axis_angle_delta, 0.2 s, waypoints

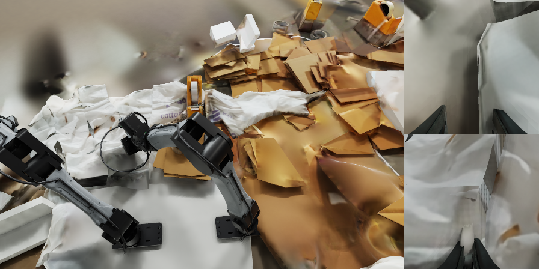R 342 213 45, 43 52 -74, 58 -78 -22, 9. L 391 644 35, 47 23 -85, 45 -89 1, 38. Camera -185 -38 838, 56 -4 -82, -9 -100 -1

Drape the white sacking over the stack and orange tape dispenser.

right position: -0.1 0.2 0.1; rotation: 0.63 0.39 0.67 0.3; gripper: 0.0
left position: 0.0 0.3 0.6; rotation: 0.65 -0.47 0.60 1.1; gripper: 3.9
